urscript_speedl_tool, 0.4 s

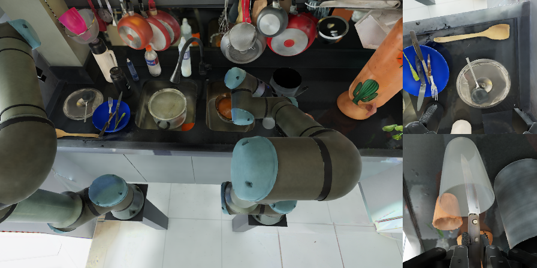R 333 776 581, 73 66 17, -12 -11 99, 15. L -654 616 585, 5 97 23, -98 0 21, 87. Camera 972, -1 88 47, 100 2 0

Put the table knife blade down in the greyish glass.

speedl(in_tool([0.022, -0.003, 0.019, 0.00, 0.00, 0.00]), a=5) # right
rq_move(169) # right
speedl(in_tool([0.000, 0.000, 0.000, 0.00, 0.00, 0.00]), a=5) # left
rq_move(2) # left
